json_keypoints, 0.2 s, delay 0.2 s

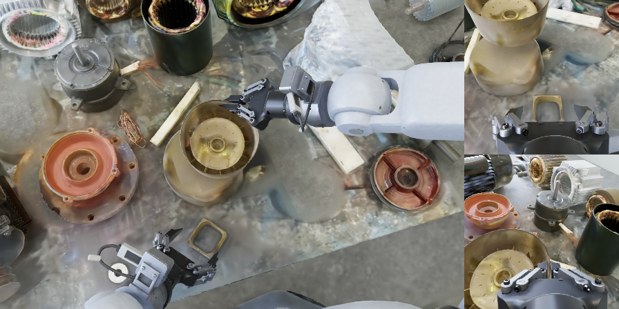R 519 -90 186, 57 55 -61, 77 -62 16, 6. L 303 51 93, 37 -53 -77, -82 -57 0, 83. Camera 132 51 1000, 33 -14 -94, -38 -92 0
{"right": {"points": [451.1, -156.4, 259.1, 509.2, -82.2, 183.7, 529.4, -98.4, 187.9]}, "left": {"points": [259.4, 113.8, 184.9, 261.2, 21.2, 92.8, 345.8, 80.2, 92.9]}}

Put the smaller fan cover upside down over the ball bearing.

{"right": {"points": [410.9, -218.4, 273.8, 476.6, -141.8, 208.0, 492.4, -150.7, 216.5]}, "left": {"points": [259.5, 113.7, 185.0, 261.0, 21.0, 92.9, 346.0, 80.2, 93.0]}}
